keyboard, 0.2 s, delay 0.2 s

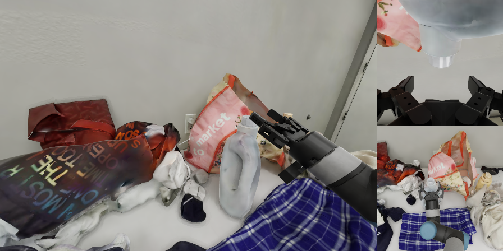R 209 87 376, -52 -40 75, -82 0 -57, 85. Camera 404, 2 32 95, 100 -5 0

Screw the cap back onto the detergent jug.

> d2 r3 s3
